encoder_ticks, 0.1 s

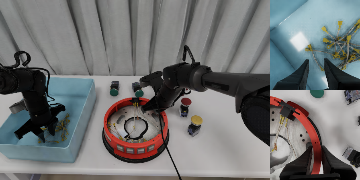R joints 24 124 -90 -1 42 -5, 452 -102 62, 32 12 -94, 47 -88 5, 18. L joints -4 121 -80 3 63 -63, 363 281 32, -12 7 -99, 83 -55 -14, 30. Camera -2 -16 552, 75 0 -66, -1 -100 -1
2319,3459,1029,2038,2520,1992,18,1999,3420,1136,2082,2763,1327,30

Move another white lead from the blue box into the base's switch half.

2317,3464,1029,2042,2528,2004,13,2011,3397,1192,2071,2702,1346,30
